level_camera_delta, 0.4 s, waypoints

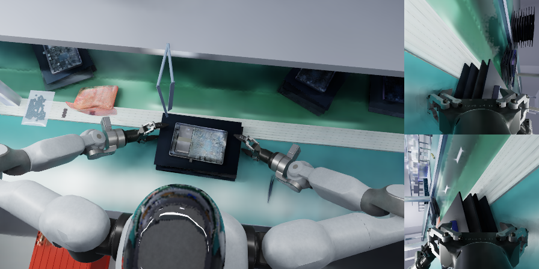R 161 1179 373, -68 48 56, 38 88 -29, 102. L -141 1178 420, 81 48 34, 44 -88 17, 102. Camera 1228, 1 95 32, 100 -1 0

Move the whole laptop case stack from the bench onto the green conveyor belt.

R499499494498517501499 L498502492499484500500
